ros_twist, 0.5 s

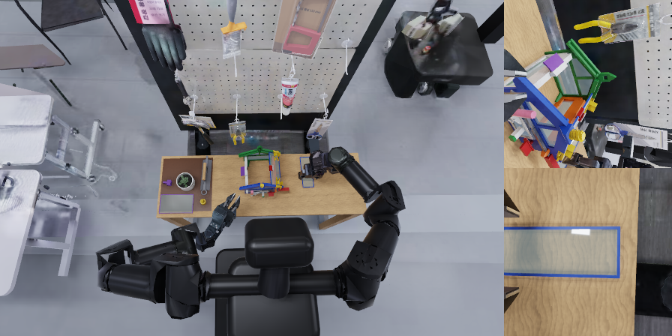R 430 -235 101, 0 0 -100, 2 -100 0, 69. L 311 114 204, 81 -48 -33, -51 -86 0, 17. Camera 63 48 1354, 32 -1 -95, -3 -100 0

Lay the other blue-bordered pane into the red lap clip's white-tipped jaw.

right_twist: {linear: {x: -0.001, y: 0.000, z: -0.027}, angular: {x: 0.00, y: 0.00, z: 0.00}}
right_gripper: {position: 0.070}
left_twist: {linear: {x: 0.000, y: 0.000, z: 0.000}, angular: {x: 0.00, y: 0.00, z: 0.00}}
left_gripper: {position: 0.017}
